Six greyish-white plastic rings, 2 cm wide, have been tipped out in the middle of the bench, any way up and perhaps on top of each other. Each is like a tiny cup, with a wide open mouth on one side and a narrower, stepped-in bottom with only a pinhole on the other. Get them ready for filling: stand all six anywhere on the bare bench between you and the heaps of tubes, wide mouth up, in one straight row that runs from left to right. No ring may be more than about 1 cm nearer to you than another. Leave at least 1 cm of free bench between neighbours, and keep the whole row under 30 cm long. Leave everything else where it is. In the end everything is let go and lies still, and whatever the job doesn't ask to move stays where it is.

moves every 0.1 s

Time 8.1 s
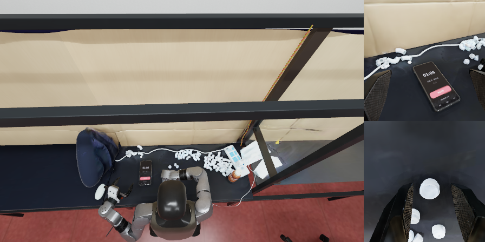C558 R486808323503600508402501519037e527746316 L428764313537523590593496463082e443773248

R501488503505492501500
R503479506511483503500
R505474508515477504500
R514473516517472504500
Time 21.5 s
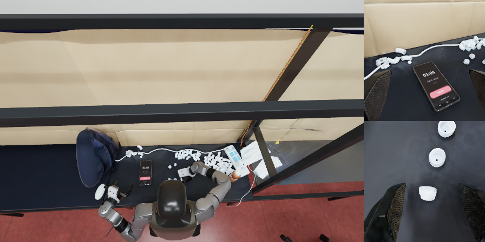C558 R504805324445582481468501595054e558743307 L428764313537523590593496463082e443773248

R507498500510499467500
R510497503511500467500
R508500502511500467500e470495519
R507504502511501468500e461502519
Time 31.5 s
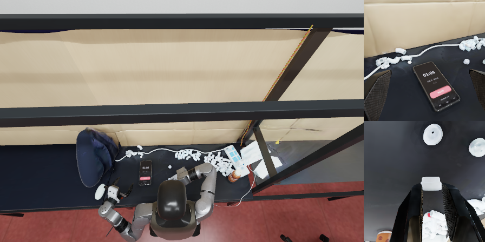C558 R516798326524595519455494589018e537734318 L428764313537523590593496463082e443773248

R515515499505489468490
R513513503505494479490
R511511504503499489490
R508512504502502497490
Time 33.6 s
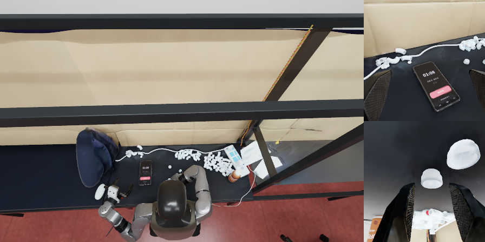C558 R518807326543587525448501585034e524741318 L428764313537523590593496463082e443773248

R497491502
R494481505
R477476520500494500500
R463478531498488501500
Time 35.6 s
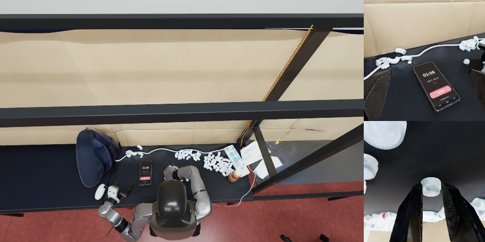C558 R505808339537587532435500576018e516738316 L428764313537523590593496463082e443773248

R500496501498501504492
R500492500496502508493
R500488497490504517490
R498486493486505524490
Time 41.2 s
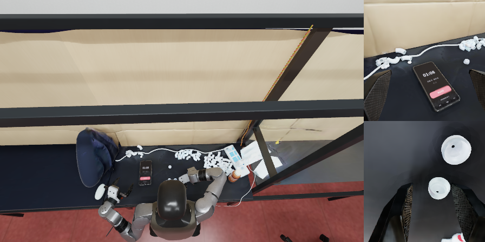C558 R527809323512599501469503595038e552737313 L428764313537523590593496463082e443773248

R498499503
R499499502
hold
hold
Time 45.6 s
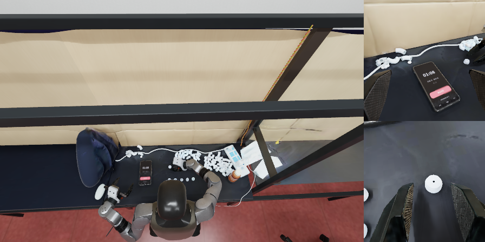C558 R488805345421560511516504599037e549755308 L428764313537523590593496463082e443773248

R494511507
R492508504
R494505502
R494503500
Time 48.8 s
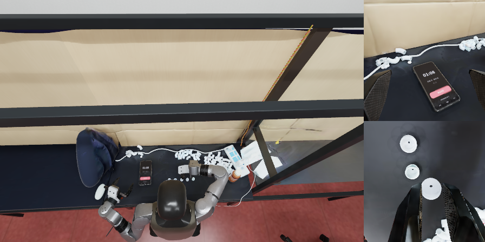C558 R526796330508600503495497600019e553731313 L428764313537523590593496463082e443773248

R551516485500494468490
R538518490500494471490
R528518494500495474490
R515518499501498485490
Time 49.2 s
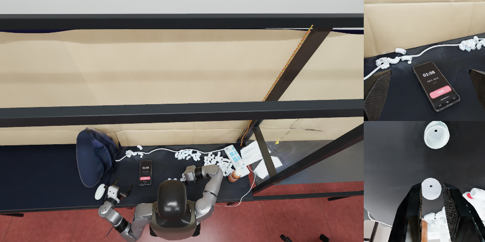C558 R537803326539592504486501599019e547734316 L428764313537523590593496463082e443773248

R510517500501501493490
R503513500
R497509498
R496504499
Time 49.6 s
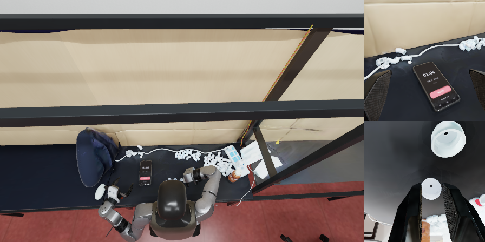C558 R539807325543590504487501599019e545739316 L428764313537523590593496463082e443773248

R497502501e495499502
R498501501e496497502
R499501498
R499501497
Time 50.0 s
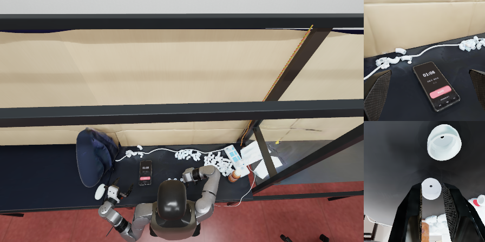C558 R538807325542590506487500599019e544738316 L428764313537523590593496463082e443773248

hold
hold
hold
hold
hold
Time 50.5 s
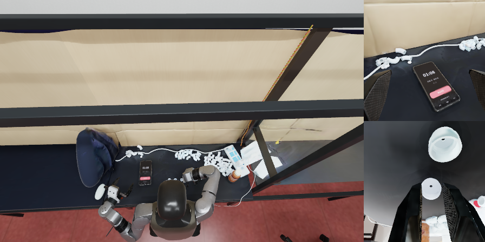C558 R538807325542591505487500599019e544738316 L428764313537523590593496463082e443773248

hold
R500500500500500500520
R500500500500500500520
R500500501500500500514
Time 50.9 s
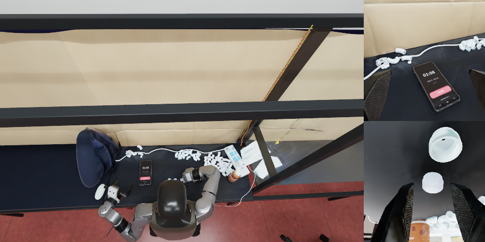C558 R538807325542591505487500599036e545738316 L428764313537523590593496463082e443773248

R500500500
R499499500499500510500
R499498500498499520500
R497496499497499528500e542474481
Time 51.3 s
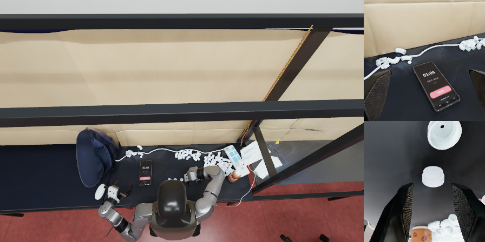C558 R539806325530595503490500599037e551735314 L428764313537523590593496463082e443773248

R491496500497497530500e539477476
R490496498496497531500
R491495497495496531500
R493493499497496531500
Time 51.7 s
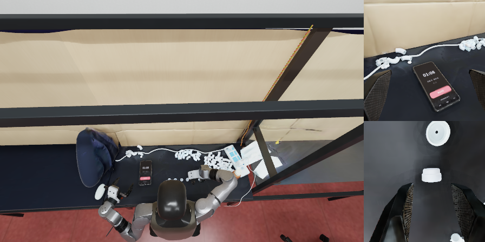C558 R538805325494600498490501599037e564728305 L428764313537523590593496463082e443773248

R496493500497496530500
R497497501497497530500
R497501503498497531500
R498502504499499531500
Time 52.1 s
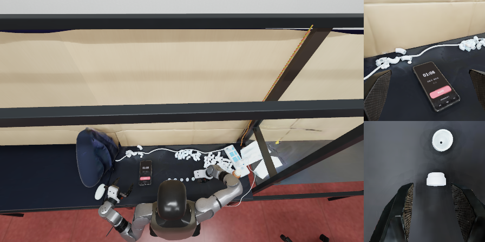C558 R537806324461592492487503599037e569731298 L428764313537523590593496463082e443773248

R498501505499500531500
R495502506501500521500
R496503507502500511500
R498503505502501503500
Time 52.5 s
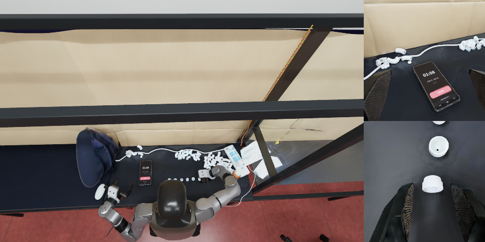C558 R536808325442581490485501599037e569738298 L428764313537523590593496463082e443773248

R498504501
R500502500
R501502500
R502501499
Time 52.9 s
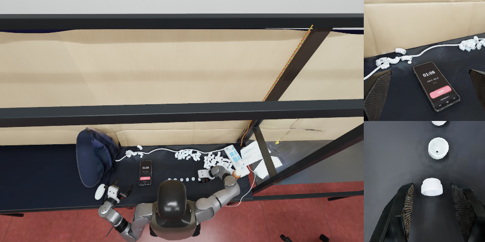C558 R535808325441580490485501599037e568739298 L428764313537523590593496463082e443773248

R502501499
hold
R502501499
hold
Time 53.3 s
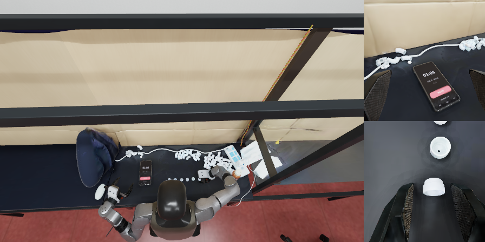C558 R535809324441580490486501599037e568739298 L428764313537523590593496463082e443773248

hold
hold
hold
R501499501500500500472
R501499501500500500472
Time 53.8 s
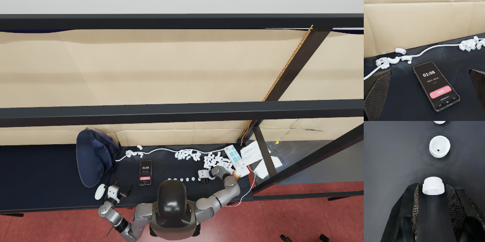C558 R535809324441580491486501599023e568739298 L428764313537523590593496463082e443773248

R500499500500500500484
R500499500500500500491
R500498500501499496491
R500496500503497492491
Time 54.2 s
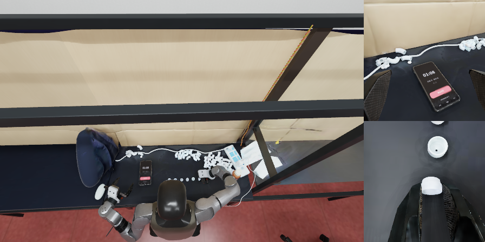C558 R535807325442581492486500599019e568737298 L428764313537523590593496463082e443773248

R502496499506493482490
R503497496507490475490
R503496495508488470490
R504496494508488469490
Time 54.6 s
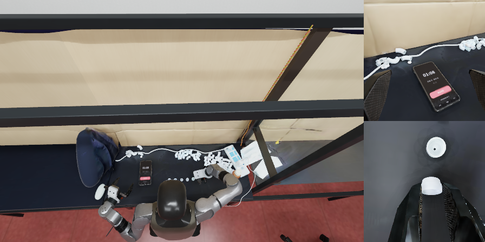C558 R535805326462592495477496597019e569730299 L428764313537523590593496463082e443773248

R507496498508488469490
R510496503509488469490
R507502504510488469490
R507507503510488469490e477513525
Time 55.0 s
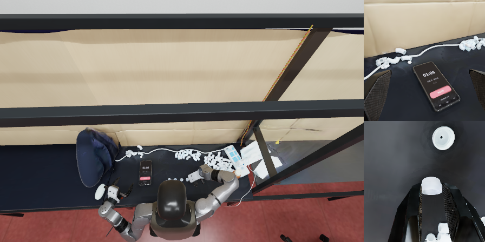C558 R537803327496600503462496592019e564727304 L428764313537523590593496463082e443773248

R506509503511488469490e471519527
R506506507513489470490
R503505507510492480490
R506505505506497490490
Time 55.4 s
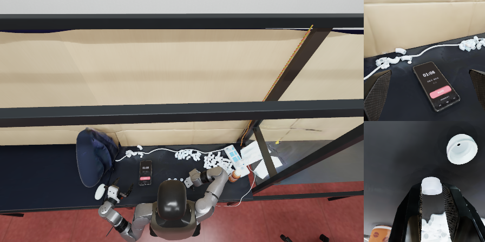C558 R538807326528595515449502586019e553734313 L428764313537523590593496463082e443773248

R503504502503499497490
R497505498
R495503499
R496501500
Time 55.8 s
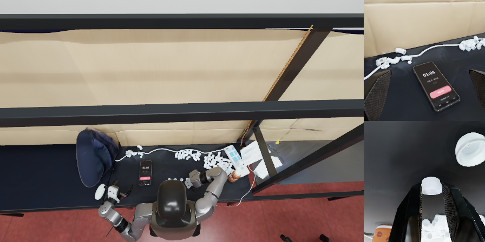C558 R539808326530594515450502587019e553735313 L428764313537523590593496463082e443773248

R496500501
R496500501
R497500502
R497500502
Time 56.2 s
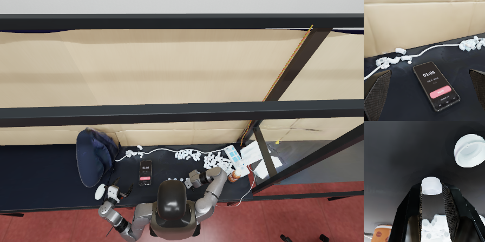C558 R538808326530594515450502586019e552736313 L428764313537523590593496463082e443773248

R497500501
hold
hold
hold
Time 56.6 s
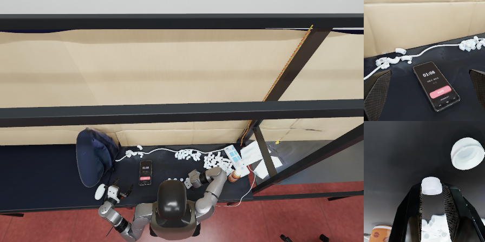C558 R538808326530594517448501585019e552736313 L428764313537523590593496463082e443773248

hold
R500500500501500500520
R500500500501500500520
R500499500500500500514
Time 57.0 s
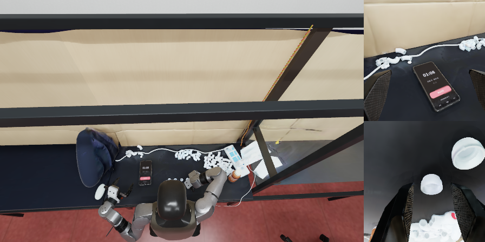C558 R538808326530594517448501585037e552736313 L428764313537523590593496463082e443773248

hold
R500495500500503503500
R501490501500505506500
R505482500499510514500
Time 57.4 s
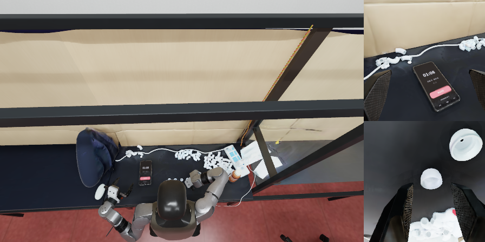C558 R539806326526595516452498587037e556734311 L428764313537523590593496463082e443773248

R507478499498513519500
R515472499499515523540
R517471499499514525540
R521473499499514525529
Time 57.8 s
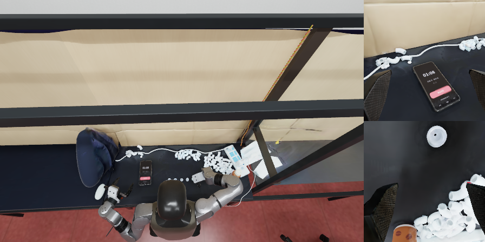C558 R546798326510599512470491595070e568725299 L428764313537523590593496463082e443773248

R518477500499513525510
R516483500499512523500
R514487501499512521500
R506492502500507514500
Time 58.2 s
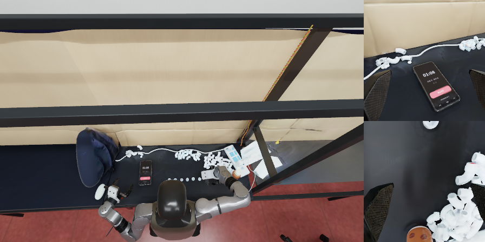C558 R553792325486598511488488598079e574721285 L428764313537523590593496463082e443773248

R502495503500504507500
R499497502
R500498502
R500498502
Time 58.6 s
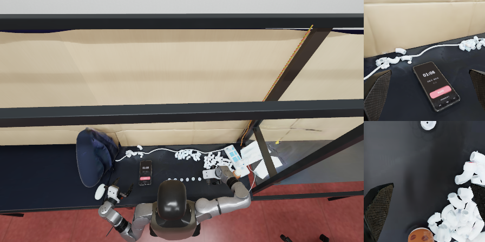C558 R554792325481598511491487599079e574720285 L428764313537523590593496463082e443773248

R500498502
R500498502
hold
hold
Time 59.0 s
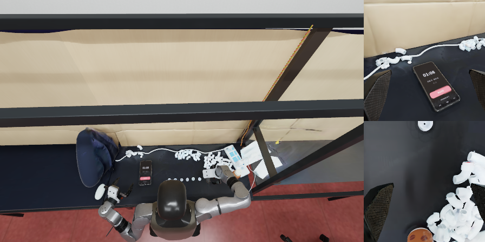C558 R553791326480597511492487599079e574720285 L428764313537523590593496463082e443773248

hold
hold
hold
hold
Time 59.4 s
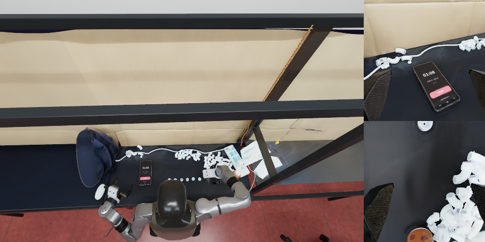C558 R553791326480597511492487599079e574720285 L428764313537523590593496463082e443773248

hold
hold
hold
hold
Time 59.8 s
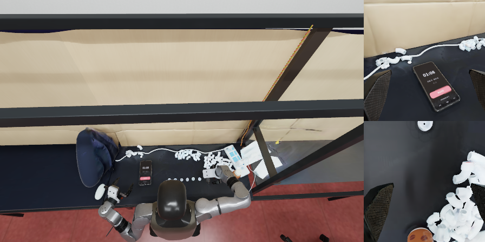C558 R553791326480597511492487599079e574720285 L428764313537523590593496463082e443773248

hold
hold
hold
hold
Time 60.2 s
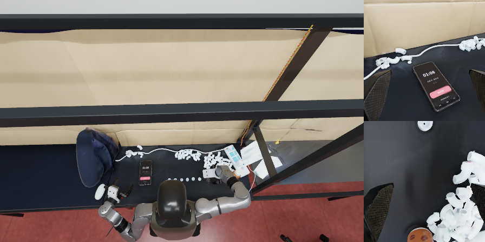C558 R554791326480597511492487599079e574720285 L428764313537523590593496463082e443773248

done
